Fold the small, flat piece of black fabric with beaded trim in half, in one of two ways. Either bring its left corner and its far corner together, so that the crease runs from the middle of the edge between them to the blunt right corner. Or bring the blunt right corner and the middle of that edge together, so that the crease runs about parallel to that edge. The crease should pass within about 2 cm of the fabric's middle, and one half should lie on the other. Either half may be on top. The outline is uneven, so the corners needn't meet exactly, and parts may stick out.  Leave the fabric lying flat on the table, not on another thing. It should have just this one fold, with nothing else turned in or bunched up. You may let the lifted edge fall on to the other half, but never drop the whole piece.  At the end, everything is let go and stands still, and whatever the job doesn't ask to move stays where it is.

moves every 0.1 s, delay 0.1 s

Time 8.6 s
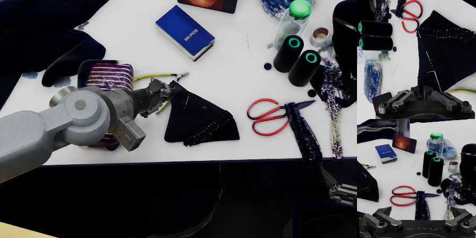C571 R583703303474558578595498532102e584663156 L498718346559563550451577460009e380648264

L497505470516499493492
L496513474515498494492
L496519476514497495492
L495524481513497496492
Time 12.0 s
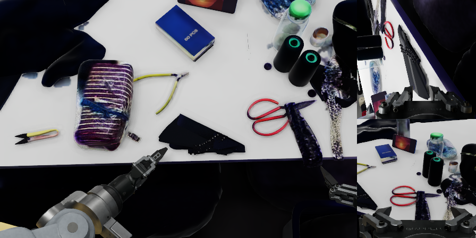C571 R583703303474558578595498532102e584663156 L489733310556554562457584466033e372657231

L504451483483501503517e491481502
L505463492492501501511e496492499
L506482499
L501500498
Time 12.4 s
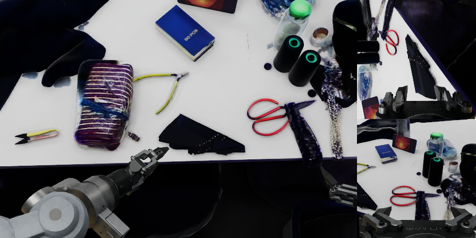C571 R583703303474558578595498532102e584663156 L490720307555564553455577454049e369651232

hold
hold
hold
hold
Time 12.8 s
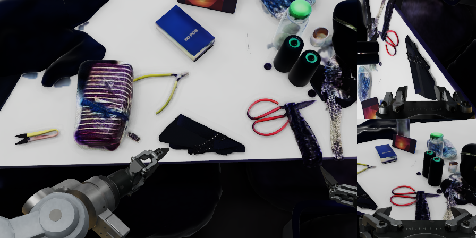C571 R583703303474558578595498532102e584663156 L490720306555564553455576454049e369651232

hold
hold
hold
hold
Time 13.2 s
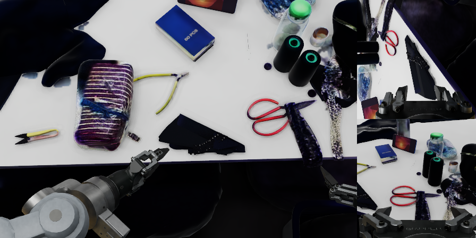C571 R583703303474558578595498532102e584663156 L490720306555564553455576454049e369651232

hold
hold
hold
hold
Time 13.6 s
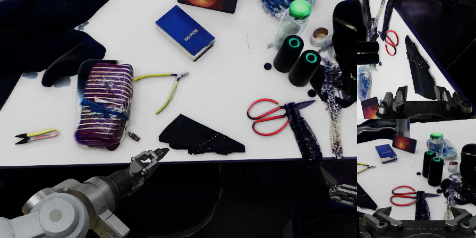C571 R583703303474558578595498532102e584663156 L490720306555564553455576454049e369651231

done
